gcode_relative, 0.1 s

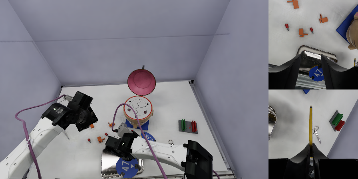R 207 -103 154, 62 -31 -72, 47 -59 66, 5. L 285 172 240, 49 5 -87, 45 -87 21, 44. Camera -46 -53 878, 65 -1 -76, -4 -100 -2

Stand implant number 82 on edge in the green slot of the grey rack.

T1 G91 G1 X16.6 Y-18.7 Z5.1 A5.1 B0.1 C-4.6 S0.0
T2 G91 G1 X10.9 Y26.7 Z3.3 A2.8 B-4.3 C1.9 S45.2
